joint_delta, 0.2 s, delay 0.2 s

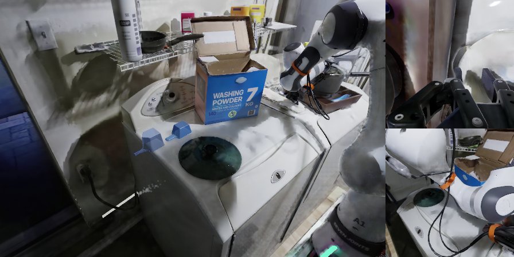R joints -30 32 -15 -104 -34 148 -4, 481 -531 36, -8 -49 -87, 13 86 -50, 32. Camera 13 527 558, 66 -49 -57, -60 -80 1

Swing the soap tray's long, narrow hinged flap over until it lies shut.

R504506499507505494500499
